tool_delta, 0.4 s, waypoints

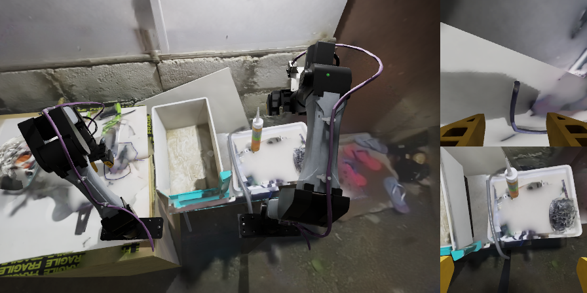R 213 549 439, -1 90 44, 100 0 4, 93. L -433 833 375, 15 95 -27, 95 -6 32, 45. Camera 855, 1 87 49, 100 -1 0

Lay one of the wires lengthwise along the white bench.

L509498503501503501499
